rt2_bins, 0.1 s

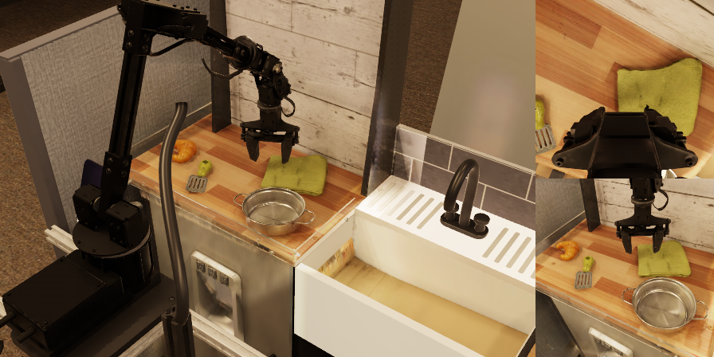R 347 6 46, 2 -1 -100, 46 -89 2, 42. Camera -404 -591 673, 64 51 -58, 62 -78 -1

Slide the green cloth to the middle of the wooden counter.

0 132 123 127 128 128 128 35
